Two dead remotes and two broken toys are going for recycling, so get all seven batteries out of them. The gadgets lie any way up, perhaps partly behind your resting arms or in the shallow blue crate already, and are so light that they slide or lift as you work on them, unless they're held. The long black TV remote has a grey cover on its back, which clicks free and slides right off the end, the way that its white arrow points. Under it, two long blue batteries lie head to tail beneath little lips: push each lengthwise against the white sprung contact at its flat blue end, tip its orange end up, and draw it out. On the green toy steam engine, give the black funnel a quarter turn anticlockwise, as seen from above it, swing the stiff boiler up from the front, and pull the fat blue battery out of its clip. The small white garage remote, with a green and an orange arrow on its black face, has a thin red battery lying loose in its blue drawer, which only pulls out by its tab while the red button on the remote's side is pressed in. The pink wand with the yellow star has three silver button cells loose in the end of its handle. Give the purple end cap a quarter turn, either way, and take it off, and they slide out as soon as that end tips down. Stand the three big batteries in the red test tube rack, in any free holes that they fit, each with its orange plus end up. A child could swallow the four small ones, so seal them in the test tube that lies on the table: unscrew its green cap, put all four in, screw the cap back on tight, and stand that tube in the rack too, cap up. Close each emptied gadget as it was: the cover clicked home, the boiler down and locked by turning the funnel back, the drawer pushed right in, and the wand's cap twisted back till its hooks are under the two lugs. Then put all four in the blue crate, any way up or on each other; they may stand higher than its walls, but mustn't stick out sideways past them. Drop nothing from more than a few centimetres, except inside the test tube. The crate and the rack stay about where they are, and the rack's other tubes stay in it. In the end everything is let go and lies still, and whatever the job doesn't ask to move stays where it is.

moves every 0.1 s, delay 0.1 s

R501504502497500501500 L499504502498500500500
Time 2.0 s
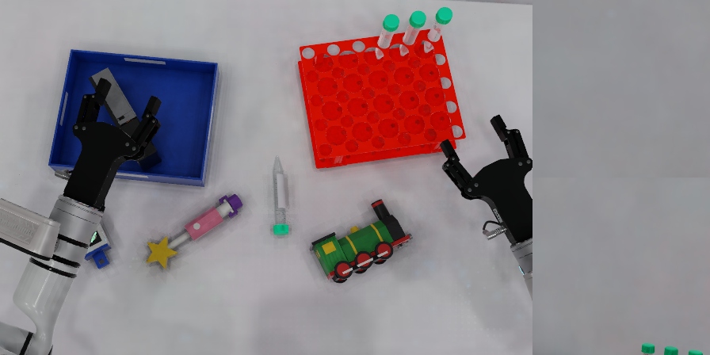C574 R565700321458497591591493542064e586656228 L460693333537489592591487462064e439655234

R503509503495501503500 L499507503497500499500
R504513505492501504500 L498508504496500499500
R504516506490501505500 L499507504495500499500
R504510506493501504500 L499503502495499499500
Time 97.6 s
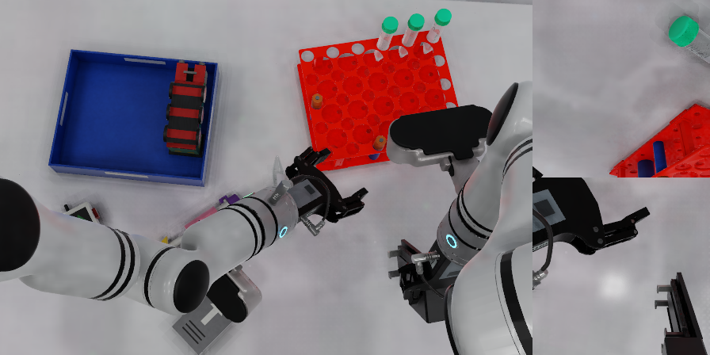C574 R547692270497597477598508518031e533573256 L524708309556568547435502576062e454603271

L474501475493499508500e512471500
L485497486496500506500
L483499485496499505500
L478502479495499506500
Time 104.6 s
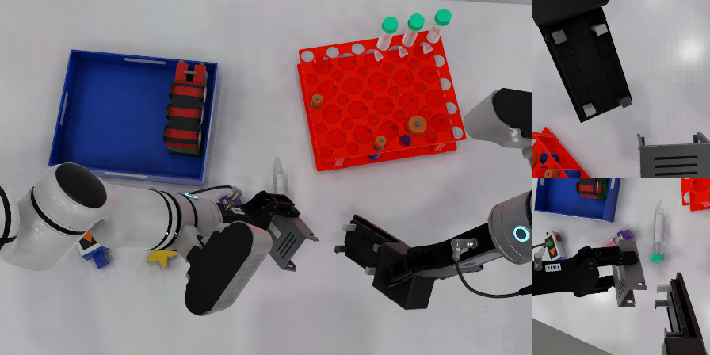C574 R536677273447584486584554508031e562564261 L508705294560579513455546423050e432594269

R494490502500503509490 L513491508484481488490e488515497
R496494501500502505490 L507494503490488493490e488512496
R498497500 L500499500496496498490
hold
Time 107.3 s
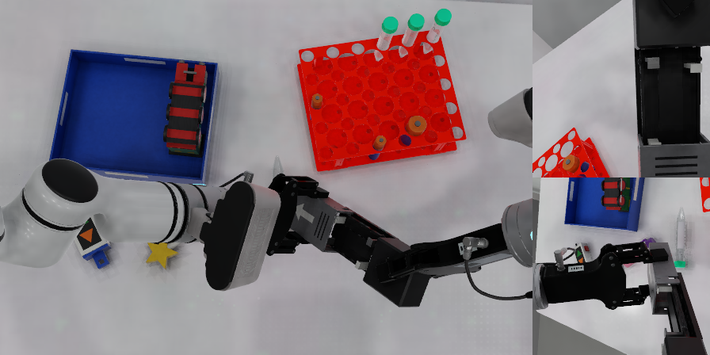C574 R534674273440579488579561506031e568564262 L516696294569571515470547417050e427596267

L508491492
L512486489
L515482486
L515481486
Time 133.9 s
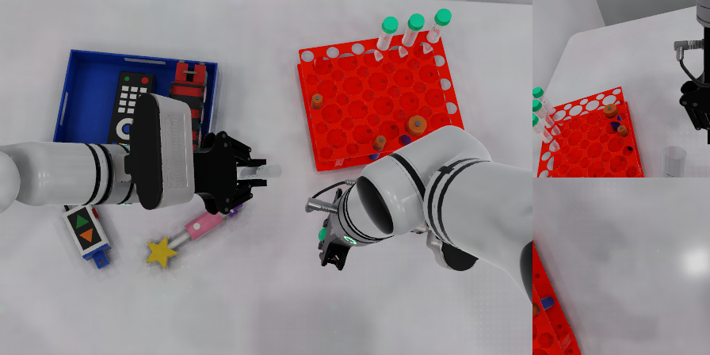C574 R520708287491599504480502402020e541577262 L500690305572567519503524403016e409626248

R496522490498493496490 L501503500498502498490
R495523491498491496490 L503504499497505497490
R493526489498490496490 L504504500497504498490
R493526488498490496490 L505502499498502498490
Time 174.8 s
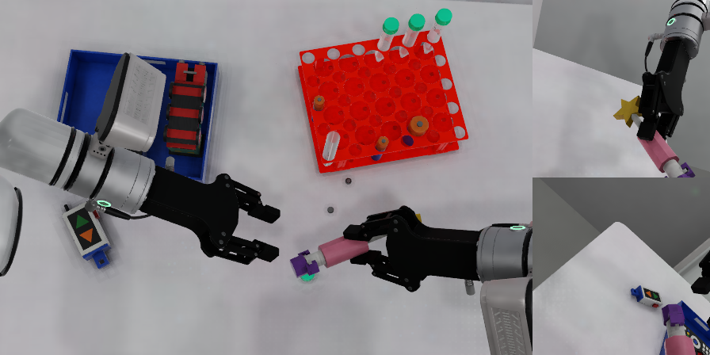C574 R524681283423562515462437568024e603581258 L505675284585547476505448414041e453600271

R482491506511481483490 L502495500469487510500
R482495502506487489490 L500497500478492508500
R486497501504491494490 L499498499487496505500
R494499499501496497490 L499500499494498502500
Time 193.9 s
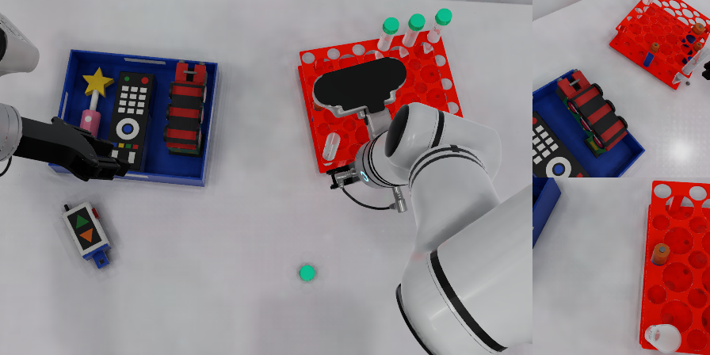C574 R530719312494598520597501526016e533598261 L458688309555583508562466429032e446593271

hold
hold
hold
R499504500
R499507501
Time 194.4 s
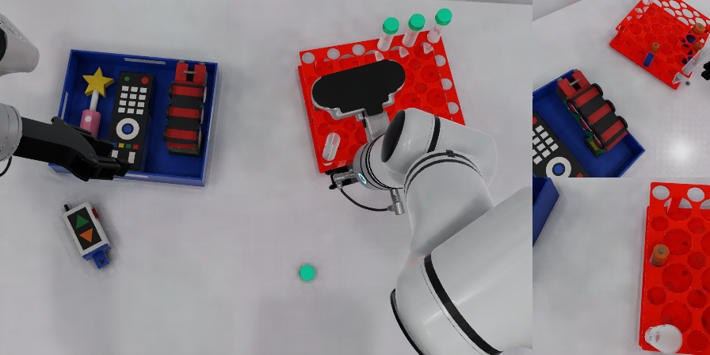C574 R530720312494598520597501526016e532599261 L458688309555583508562466429032e446593271

R501515503499500499500
R502519504
R501517500
R501515500
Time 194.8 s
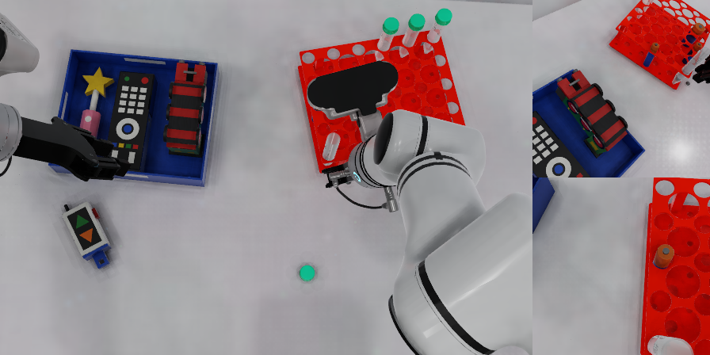C574 R530725314495598520597500526016e533605261 L458688309555583508562466429032e446593271

R501513502
R501512501
R501510500e507507503
R502508500e508505504
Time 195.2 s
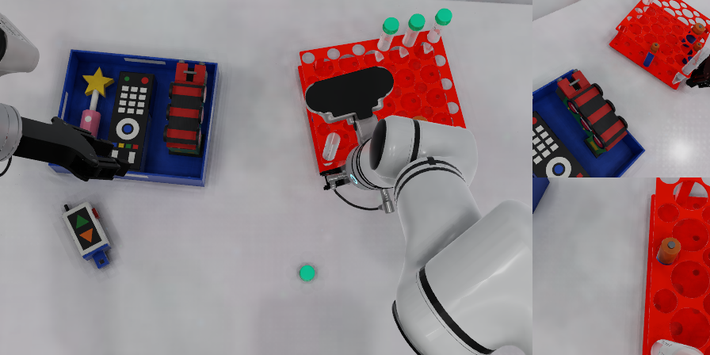C574 R530730314495598519597500526016e535610261 L458688309555583508562466429032e446593271

R502505501
R501505503
R500507502
R501506500
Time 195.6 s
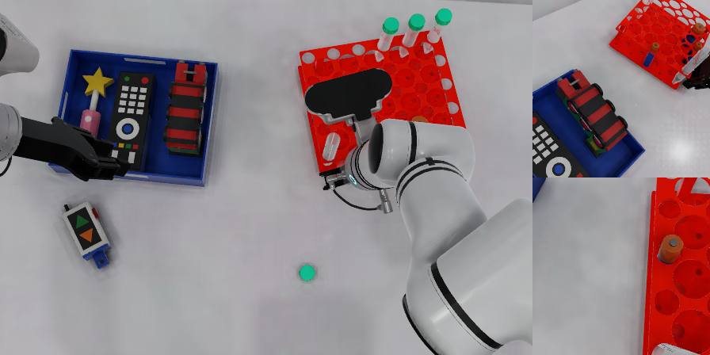C574 R530732315495598520597500526016e536611262 L458688309555583508562466429032e446593271

R502504499500499500484
R502501500500499500484
R501500500500500500493
R501500500500501500493
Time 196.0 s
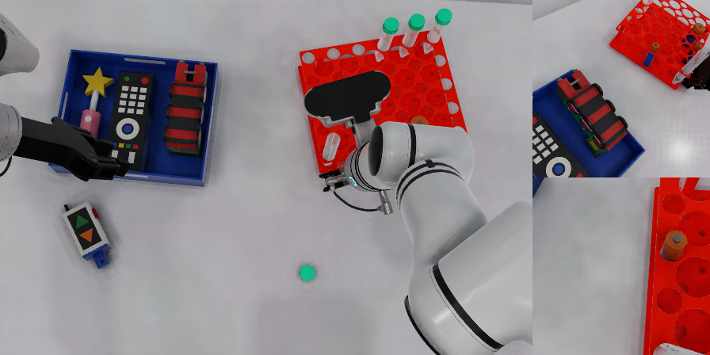C574 R530733315494598520596500527008e537613262 L458688309555583508562466429032e446593271

R501500500500500500493
hold
hold
hold
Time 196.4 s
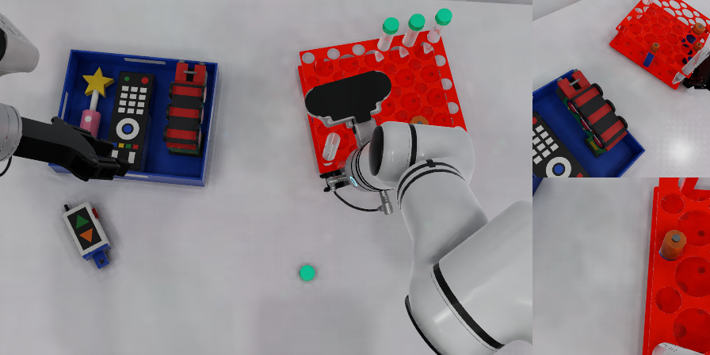C574 R530733315494598520596500527008e537612262 L458688309555583508562466429032e447592271

hold
R500497500 L510490509505501498500
R500493500 L519480519510501497500
R499482501 L529472527514503496500
R499474502 L532471527514504496500
R519467493498480497493 L520491509505506498500
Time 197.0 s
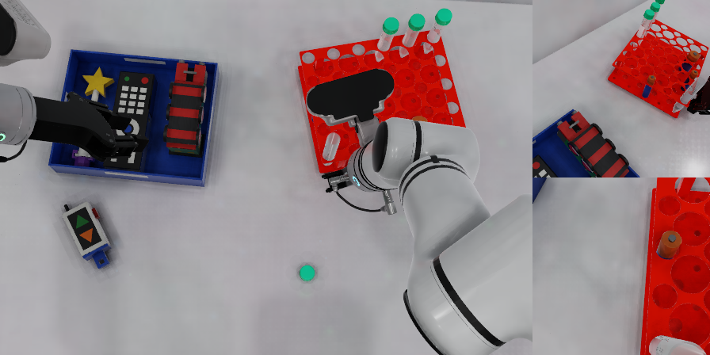C574 R530727314495598519596500527008e538605263 L468679317559578519557475422032e449590271

R539465482494459493493 L507510491497507500500
R540459484493454495493 L492528474489506502500
R528454491494451499493 L485535468486506502500
R495457509499465506493 L485529473489504502500
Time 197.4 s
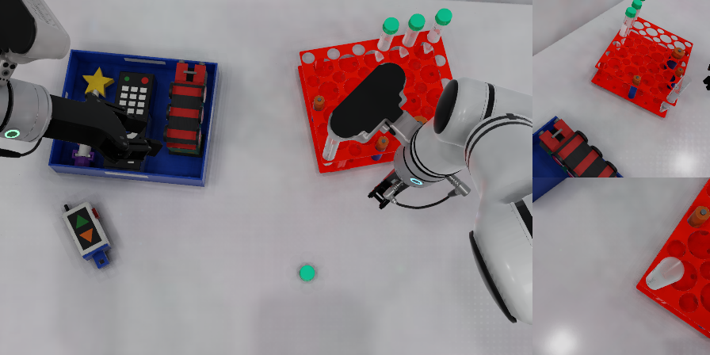C574 R544712307493600506556499583008e545592267 L466687311559580506551468420032e448594271

R467462523503480512493 L489520481492503501500
R451473530507495514493 L496508492496501500500
R453484528508505513493 L499504496
R463491520506506509493 L501500498
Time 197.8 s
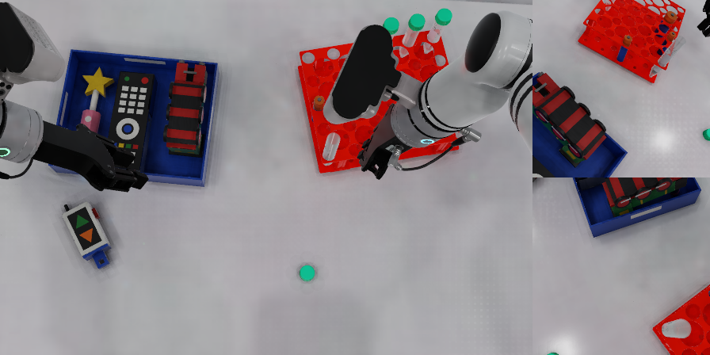C574 R527701317475596512546501589008e550586268 L463692306558581499551463422032e444600271

R476494514505505505493
R489498506503503502493
R496500500
hold
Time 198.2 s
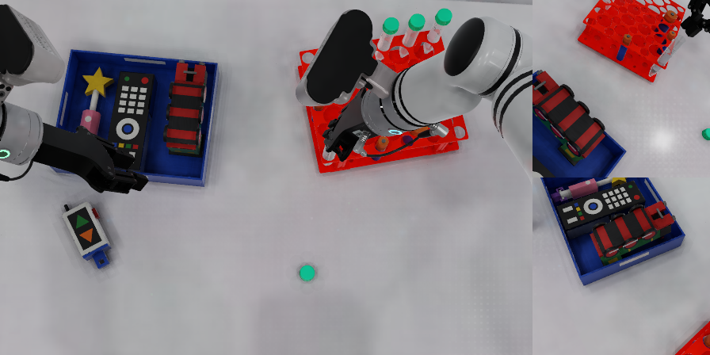C574 R522700320471594517550500587008e549586268 L463692306558581499551463422032e444600271

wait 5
R499501500
R499502500
R500505501
R501508501499500501493
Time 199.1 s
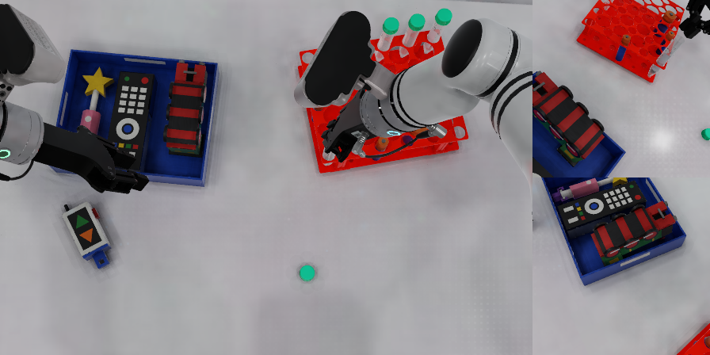C574 R521700321471594517549499587008e549586268 L464692306559581499550463422032e444600271

R501507500
R501505499
R501504499
R501503499500500500514
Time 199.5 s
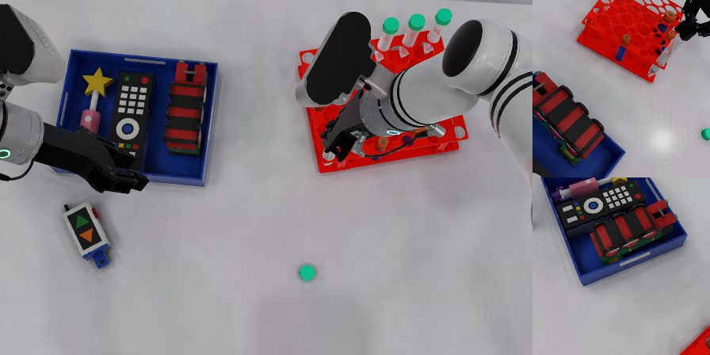C574 R521702321470594517549500587008e550588268 L464692306559581499550463422032e444600271

R501502499500500500509
R501501499500500500506
hold
hold
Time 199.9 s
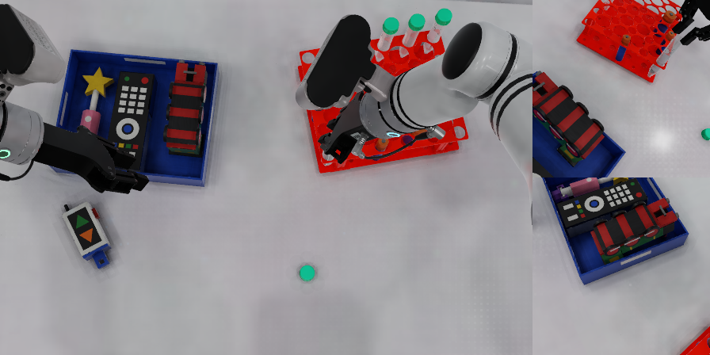C574 R521702321470594517549500587016e550588268 L464692306559581499550463422032e444600271

hold
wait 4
R501495499
R502490499
R504476499
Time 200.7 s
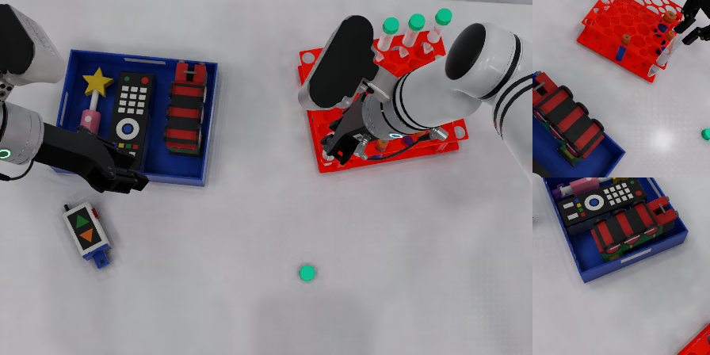C574 R522701320470594517550500587016e550586268 L464692306559581499550463422032e444600271

R506466497
R504476499
R502490501
hold
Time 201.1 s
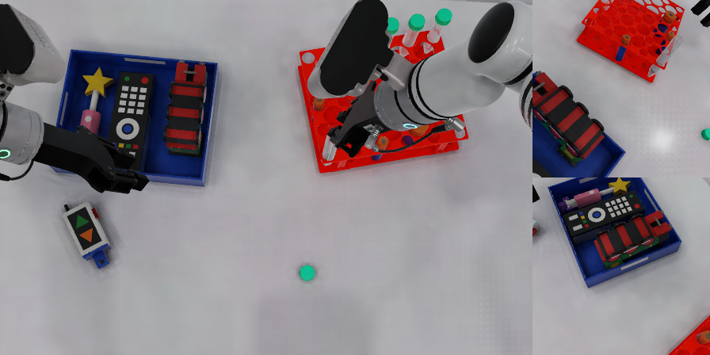C574 R523693319470594517550501587016e551579267 L464692306559581499550463422032e444600271

hold
hold
hold
L498503500503505502525
L495506499506509504525
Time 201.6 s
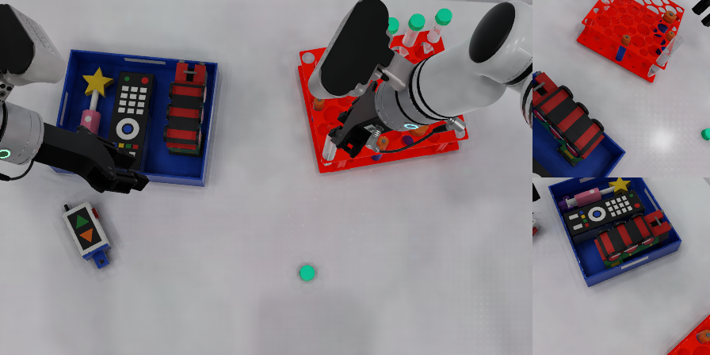C574 R524692319470594517549500587016e551579266 L464692306558581499548464420040e445599271

L487513497512519509516
L481519495517528512500
L478523494518535514500
L476525494518539516500
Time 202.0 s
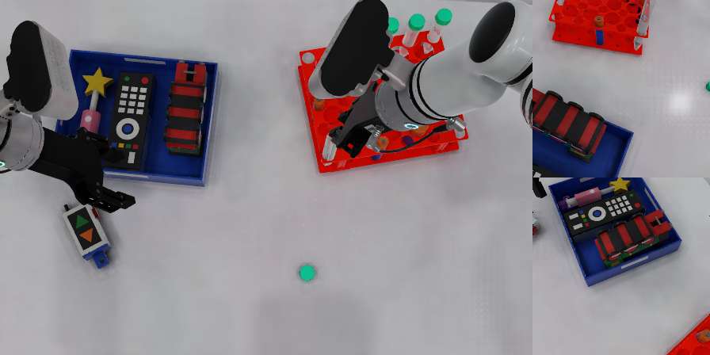C574 R524692319470594517549500587016e551579266 L457699304544590498516491402056e451599271

L475525494516541517500
L474524493514541517500
L475525493511543516500
L475525492509543516500
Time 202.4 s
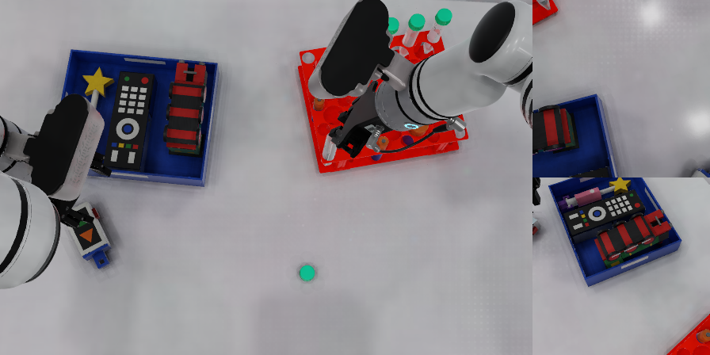C574 R524692319470594517549500587016e551579266 L446709302521598499454509412056e460601271

L480523494506540515500
L483521495503537514500
L491515497501527510500
L494510497500516507500
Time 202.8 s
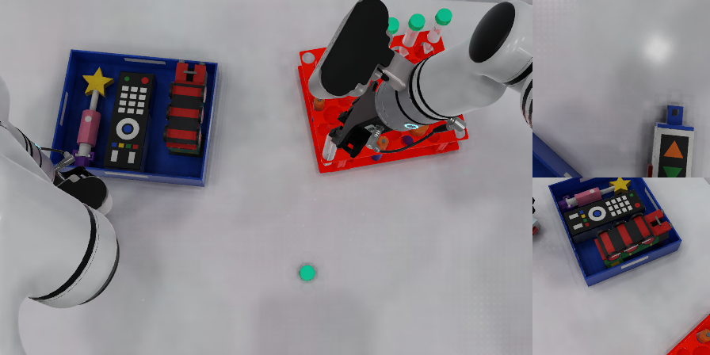C574 R524692319470594517549500587016e551579266 L439717300503600499415502447056e467605269

L497505499500507503500
L498502500
hold
hold
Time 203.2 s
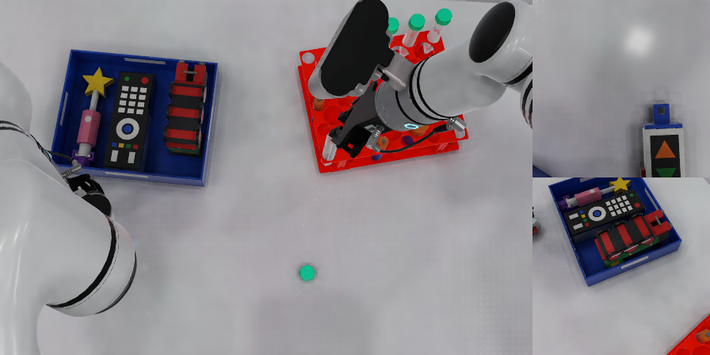C574 R524692319470594517549500587016e551579266 L439718300500600499412500453056e469607268

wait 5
L500503500
L500507500
L500515499
L501520499501500500500
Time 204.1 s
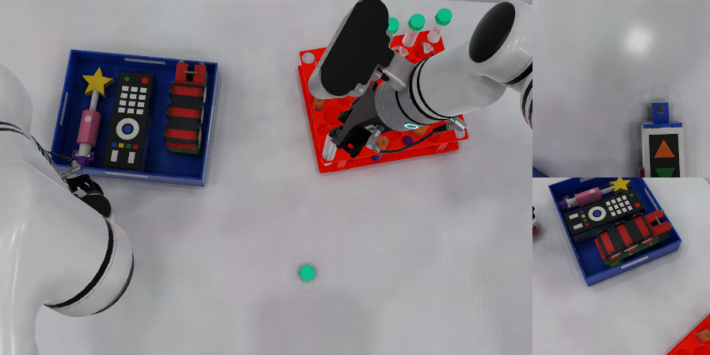C574 R524692319470594517549500587016e551579266 L438720300500600499412499452056e468608268

L501517498
L502514498
L501512500
L501511499
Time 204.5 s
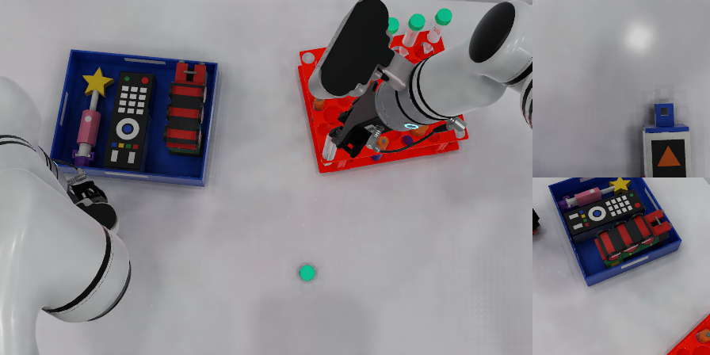C574 R524692319470594517549500587016e551579266 L438726300500600500412500452056e467612268

L500509499
L501508500
L501506500
L501507499
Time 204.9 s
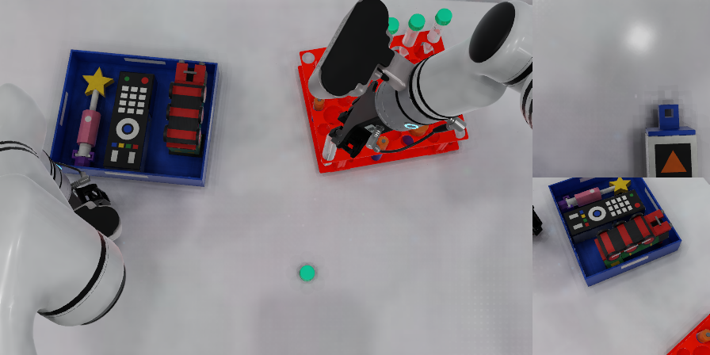C574 R524692319470594517549500587016e551579266 L438729300500600500412500452056e466615267

L500508499
L500506499
L500503500500500501460
L501501500500500501460
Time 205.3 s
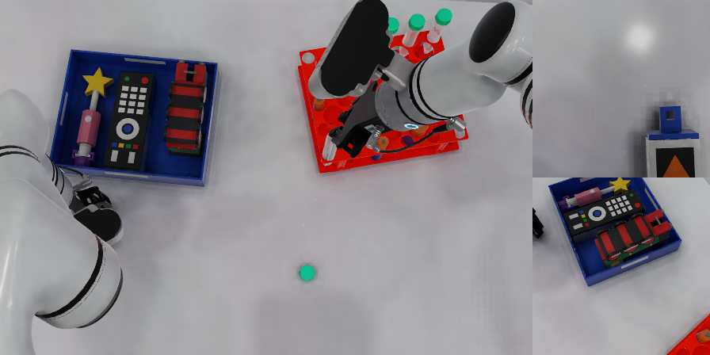C574 R524692319470594517549500587016e551579266 L438731300499600500412499452044e465616267

L501500500500500500460e498496502
L501500500500500500463e497495502
L501500500500500500463
L501500500500500500463
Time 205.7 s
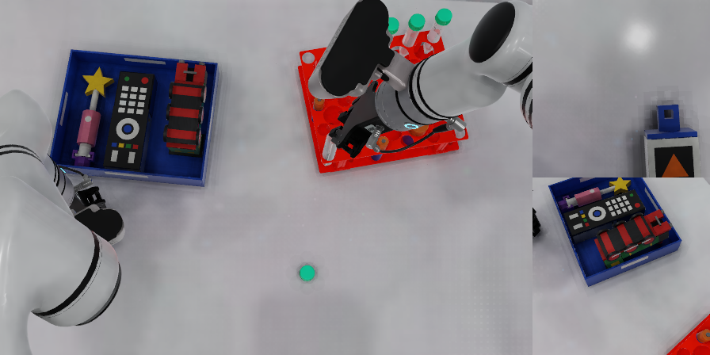C574 R524692319470594517549500587016e551579266 L438731300499600500412499452038e465615268

hold
hold
hold
hold
hold
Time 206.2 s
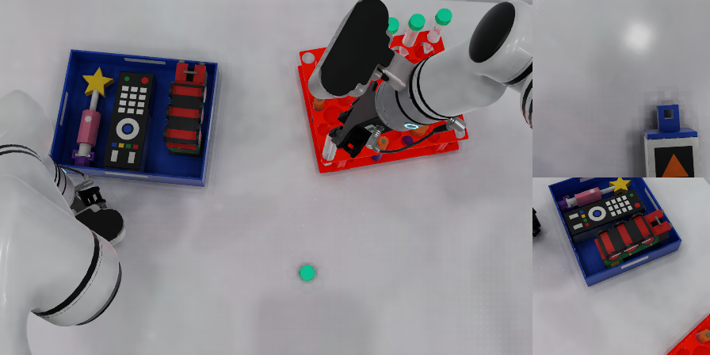C574 R524692319470594517549500587016e551579266 L438731300499600500412499452038e465615268

R494497494506479496512 L500496500
R488493489513457493512 L500493500
R483490486514450492508 L500483501
R485490487515451492500 L500475501
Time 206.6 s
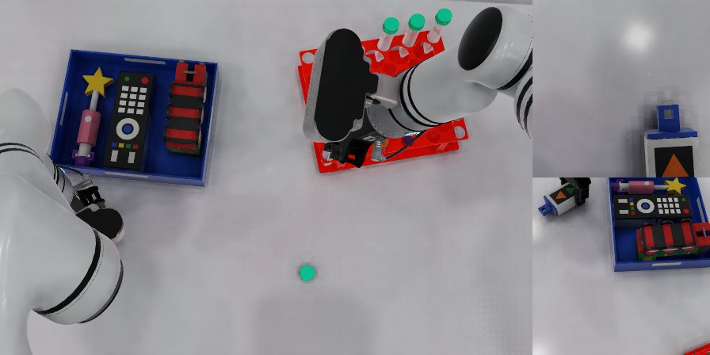C574 R520691316470594515500484599027e551576265 L438729299499600499412499452038e466612268

R483489486515450492500 L506471503500495498490
R484489485515450493500 L513472504499490496490
R483487486515450493500 L519475504498489495490
R484488486514451493500e493487491 L521477503498490496490
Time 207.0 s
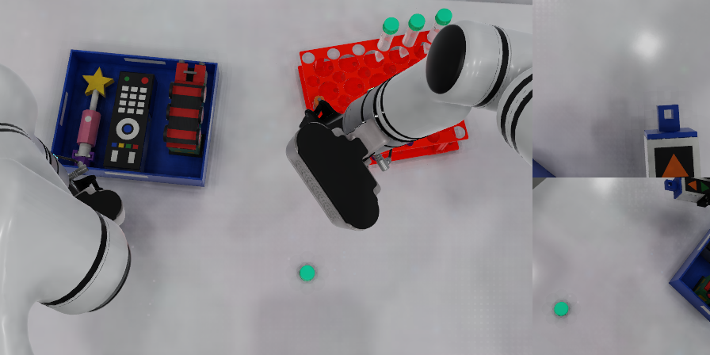C574 R514686309470595513431469566027e550571263 L443718300504600498419502442038e468605268

R482487486515450493500e492488490 L525479503498490496490
R483488484514451493500 L528480504498489496490
R483488484514450494500 L529481503497489496490
R484488486515449494500 L531481504497490496490
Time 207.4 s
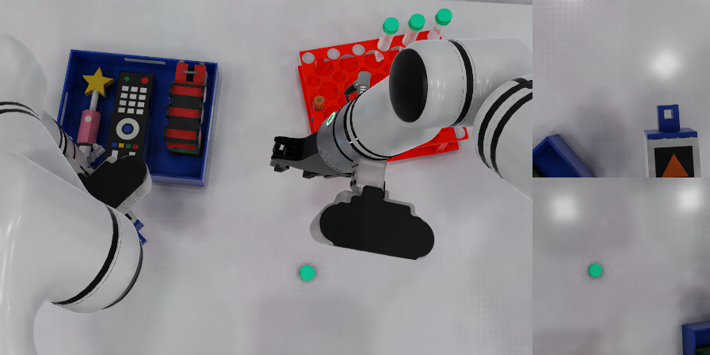C574 R507682303471595511404471494027e548566260 L454710301510599495430503428038e471601268

R485490487515450494500 L532482504497491496490
R484491488515450494500 L532482504497490496490
R486495490514452495500 L531482503497490496490
R488497492513455496500 L531482503496490496490
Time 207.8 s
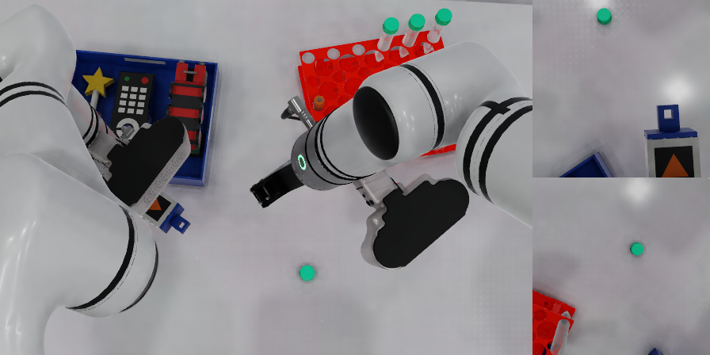C574 R502678298471595510435488425027e549563258 L466703302516598492443503418038e474597267

R493500495509469497500 L531482503496490496490
R496501497505481498500e498501500 L529481503496491496490
R498501498502491499500 L527481503496491497490
L525482503497491497490
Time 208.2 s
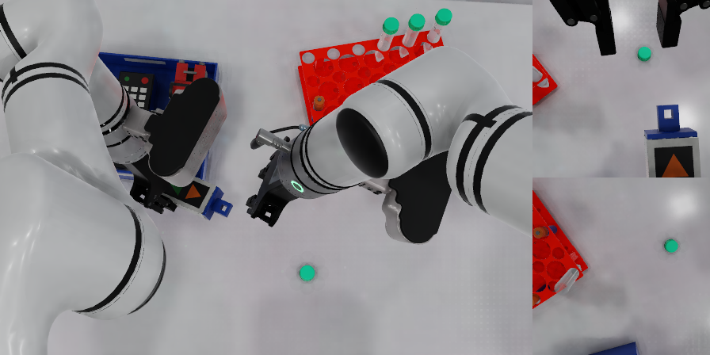C574 R500678296471595510463498407027e550563258 L478696303523597489457500410038e475595266

L518487502498494498490
L512491502498496498490
L506495501
hold
